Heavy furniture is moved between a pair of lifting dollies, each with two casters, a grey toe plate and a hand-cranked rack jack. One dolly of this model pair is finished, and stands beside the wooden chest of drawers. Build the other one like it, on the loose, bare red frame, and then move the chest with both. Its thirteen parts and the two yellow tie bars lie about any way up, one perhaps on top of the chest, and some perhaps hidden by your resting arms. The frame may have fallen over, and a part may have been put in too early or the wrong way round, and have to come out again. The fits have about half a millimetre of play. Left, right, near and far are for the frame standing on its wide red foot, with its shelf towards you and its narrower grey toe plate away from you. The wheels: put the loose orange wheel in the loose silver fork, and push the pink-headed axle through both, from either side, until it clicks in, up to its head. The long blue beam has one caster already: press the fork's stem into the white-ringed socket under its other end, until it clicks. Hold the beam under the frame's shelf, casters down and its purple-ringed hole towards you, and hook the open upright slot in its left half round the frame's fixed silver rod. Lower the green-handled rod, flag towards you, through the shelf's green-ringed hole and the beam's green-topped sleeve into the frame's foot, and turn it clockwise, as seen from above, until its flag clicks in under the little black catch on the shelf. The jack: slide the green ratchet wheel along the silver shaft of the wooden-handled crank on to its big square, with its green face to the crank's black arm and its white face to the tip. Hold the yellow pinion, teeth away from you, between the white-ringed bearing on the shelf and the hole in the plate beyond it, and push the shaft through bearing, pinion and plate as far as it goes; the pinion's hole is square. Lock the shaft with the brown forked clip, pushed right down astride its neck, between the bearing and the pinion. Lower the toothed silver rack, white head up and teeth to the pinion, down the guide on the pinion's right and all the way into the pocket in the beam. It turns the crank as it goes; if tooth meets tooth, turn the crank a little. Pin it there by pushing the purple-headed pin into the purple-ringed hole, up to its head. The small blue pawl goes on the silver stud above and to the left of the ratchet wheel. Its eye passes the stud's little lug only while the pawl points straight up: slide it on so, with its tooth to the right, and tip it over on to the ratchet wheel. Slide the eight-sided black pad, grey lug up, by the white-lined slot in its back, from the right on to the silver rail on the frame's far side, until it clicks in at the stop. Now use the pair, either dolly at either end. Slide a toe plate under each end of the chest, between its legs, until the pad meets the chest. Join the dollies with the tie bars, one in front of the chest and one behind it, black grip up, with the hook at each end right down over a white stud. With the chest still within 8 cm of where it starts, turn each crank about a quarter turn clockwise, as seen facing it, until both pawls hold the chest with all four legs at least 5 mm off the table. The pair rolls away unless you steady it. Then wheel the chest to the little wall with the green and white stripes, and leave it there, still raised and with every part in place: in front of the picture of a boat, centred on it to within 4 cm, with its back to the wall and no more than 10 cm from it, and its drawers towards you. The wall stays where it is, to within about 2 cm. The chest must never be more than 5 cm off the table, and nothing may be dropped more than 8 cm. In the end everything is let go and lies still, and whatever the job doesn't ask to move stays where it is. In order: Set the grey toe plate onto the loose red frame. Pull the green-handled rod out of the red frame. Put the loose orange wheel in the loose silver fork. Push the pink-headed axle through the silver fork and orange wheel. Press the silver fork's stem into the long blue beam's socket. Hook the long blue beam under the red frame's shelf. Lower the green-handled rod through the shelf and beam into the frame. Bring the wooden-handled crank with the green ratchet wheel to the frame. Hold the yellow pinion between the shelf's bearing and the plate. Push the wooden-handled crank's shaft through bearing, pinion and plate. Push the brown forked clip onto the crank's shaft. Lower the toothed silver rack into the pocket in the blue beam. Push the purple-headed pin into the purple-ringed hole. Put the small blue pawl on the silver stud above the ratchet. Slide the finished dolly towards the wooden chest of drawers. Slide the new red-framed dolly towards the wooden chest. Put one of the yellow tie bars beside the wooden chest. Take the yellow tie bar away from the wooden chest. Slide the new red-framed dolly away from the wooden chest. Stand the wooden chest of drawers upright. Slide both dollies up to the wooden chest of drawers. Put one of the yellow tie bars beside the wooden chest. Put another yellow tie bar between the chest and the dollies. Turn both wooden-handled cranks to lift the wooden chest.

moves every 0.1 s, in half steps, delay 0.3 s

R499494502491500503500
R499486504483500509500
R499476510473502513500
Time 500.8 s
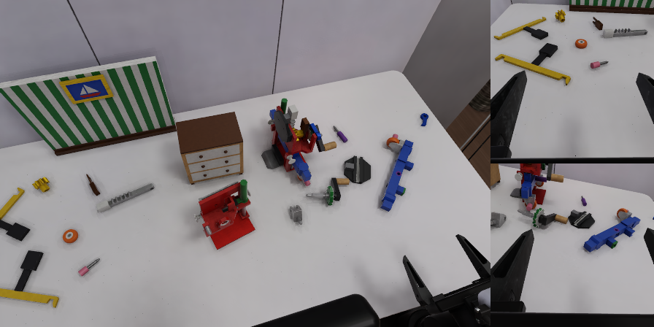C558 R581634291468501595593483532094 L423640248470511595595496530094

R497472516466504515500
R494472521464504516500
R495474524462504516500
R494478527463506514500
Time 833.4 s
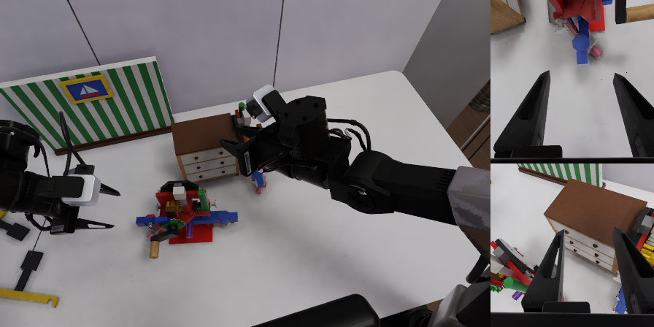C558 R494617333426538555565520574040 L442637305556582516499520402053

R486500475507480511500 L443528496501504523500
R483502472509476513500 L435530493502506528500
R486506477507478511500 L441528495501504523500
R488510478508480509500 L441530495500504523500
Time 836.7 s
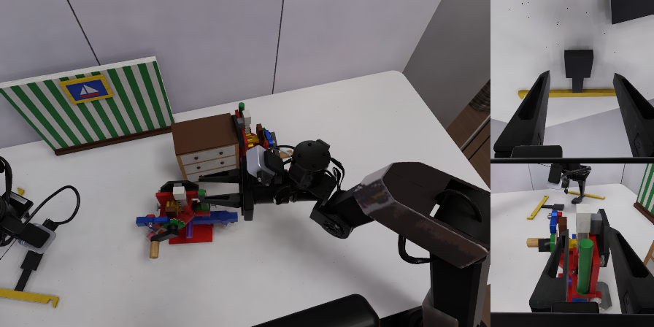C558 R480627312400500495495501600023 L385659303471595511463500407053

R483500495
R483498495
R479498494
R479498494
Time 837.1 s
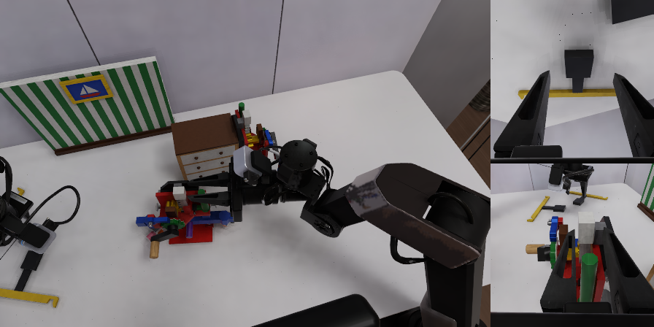C558 R477627311400501494494501600023 L385659303471595511463500407053

R480498496500498500500
R487498496
R490498497
R493498494
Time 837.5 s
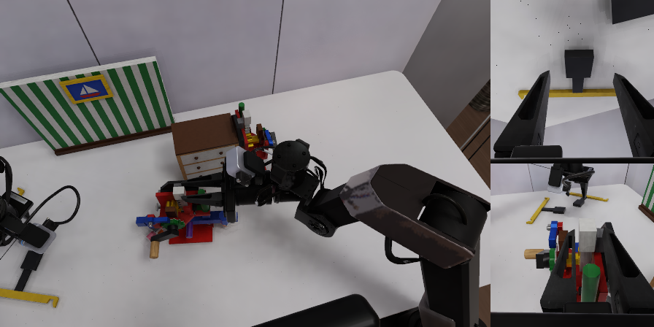C558 R474627311400501494494502600023 L385659303471595511463500407053

R495498494500498500478
R495500494500498500478
R496500499500500500487
R497500497500500500487
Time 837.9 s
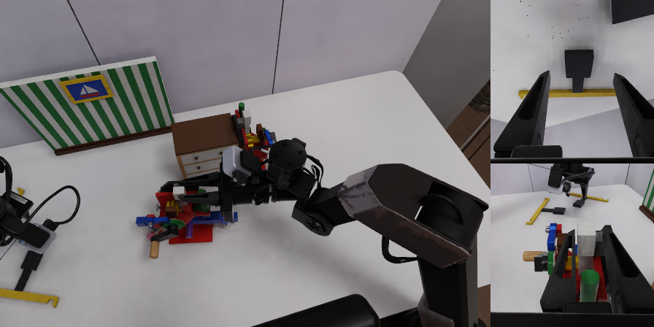C558 R473626310400501493493501600014 L385659303471595511463500407053

R497498497500500500487
R499500498
hold
hold
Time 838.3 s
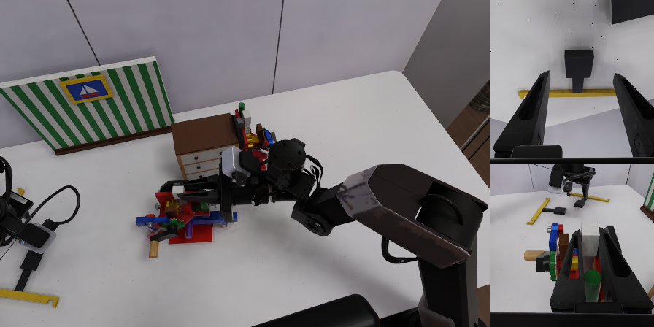C558 R473626310400501493493501600014 L385659303471595511463500407053

hold
R501488498
R501476498
R488464499501504502490
R477458500501508502490
R455462503501520504490
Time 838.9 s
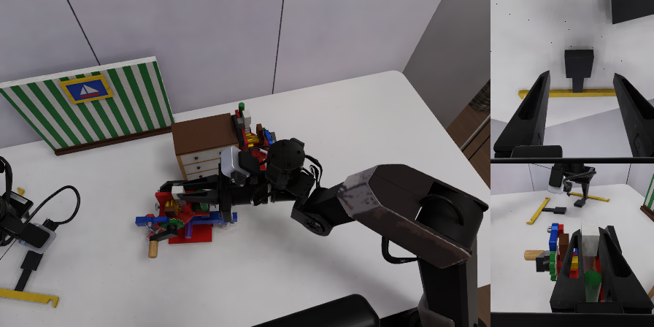C558 R472626310400502493493501600014 L385659303471595511463500407053

R439462507503532505490
R438462505504536507490
R444462504504534507490
R455460510506536508490
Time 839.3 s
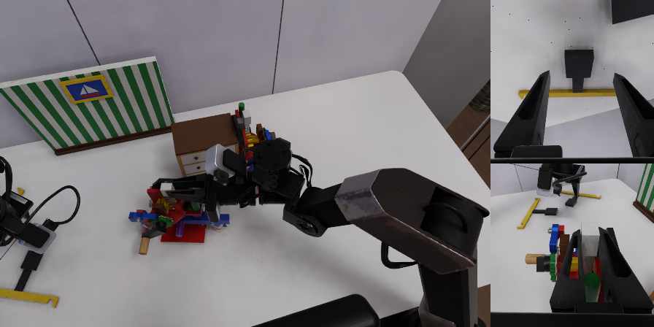C558 R464625312401506508508503600014 L385659303471595511463500407053

R463458514506538508490
R470456516505538510490
R474456517505538510490
R479456521505538510490
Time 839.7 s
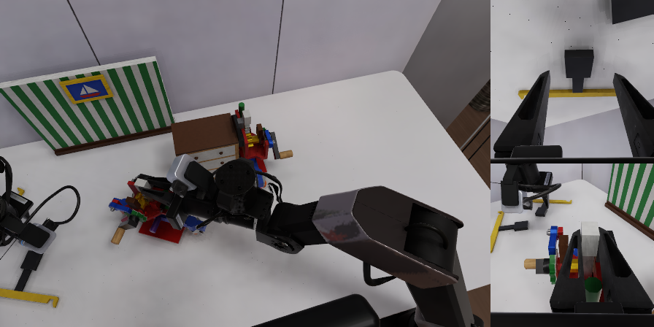C558 R455625314406508534534501594014 L385659303471595511463500407053

R481456523505538512490
R486456527505538512490
R489458530505538512490
R492460535505538510490
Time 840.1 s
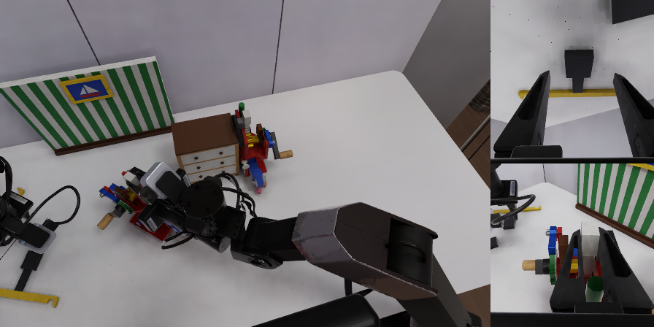C558 R450625317419508558558499581014 L385659303471595511463500407053

R492462539505540510490
R497464545505540512490
R500468548505540512490
R505474554505538510490
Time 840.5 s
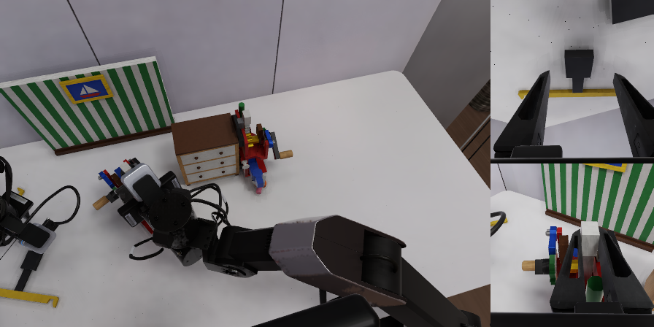C558 R448625323437507577577497563014 L385659303471595511463500407053

R509476555505534510490
R509478547503526509490
R512480545502520507490
R514482544502518507490
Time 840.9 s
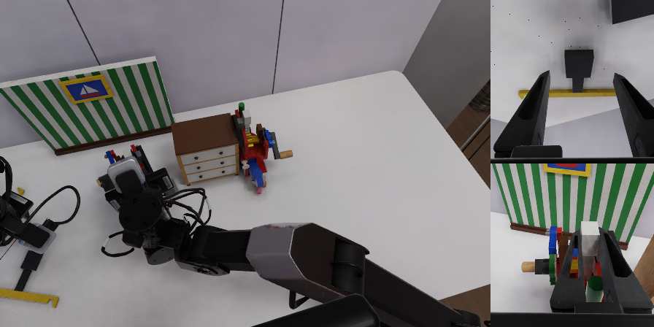C558 R448625330458504591590496542014 L385659303471595511463500407053

R517484541502516507490
R516484536503514505490
R515486534503512505490
R515486534501512502490
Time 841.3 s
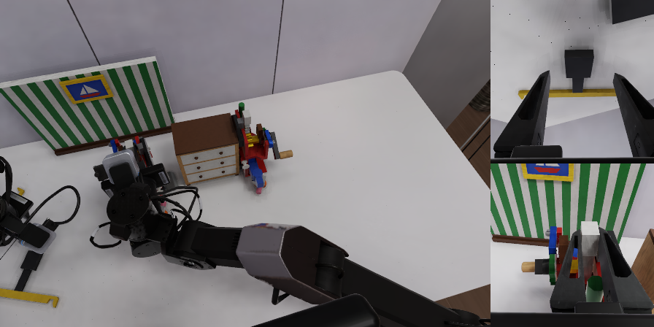C558 R448625335467503594594498533014 L385659303471595511463500407053

R515488534501512502490
R517490534501514502490
R516490530501510502490
R515488525501508502490
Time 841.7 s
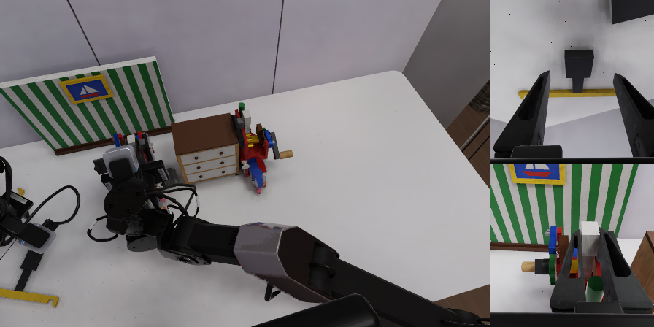C558 R448625337471503596596498529014 L385659303471595511463500407053

R515488521501506502490
R515488521
R515488521
R515488521
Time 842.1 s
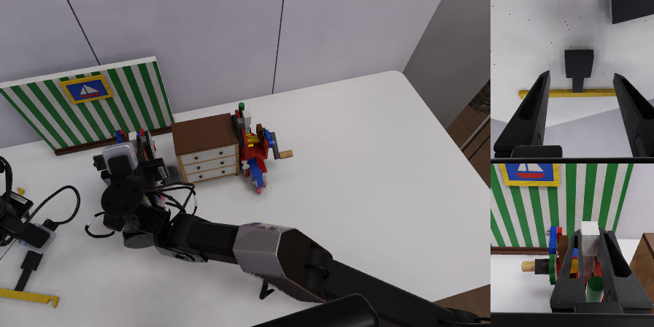C558 R448626338474502597597498526014 L385659303471595511463500407053

R514488517
R508488509
R502490501
R501490496
